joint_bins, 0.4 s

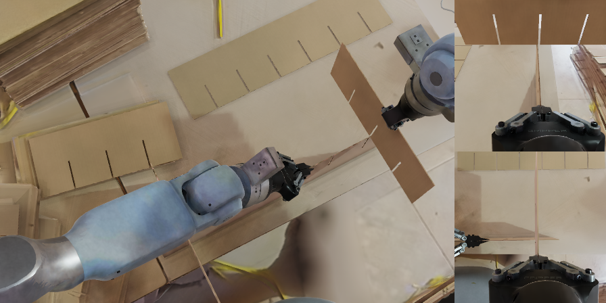R joints 111 40 -167 122 142 -39 19, 328 -385 258, 11 0 -99, 0 -100 0, 2. L joints -15 -77 81 -92 -69 21 3, 349 -256 118, 0 -71 -70, -100 0 0, 2. Camera 122 49 1292, 27 -14 -95, -47 -88 0

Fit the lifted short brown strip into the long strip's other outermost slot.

98 133 131 125 121 152 118 0 128 128 128 128 128 128 128 0
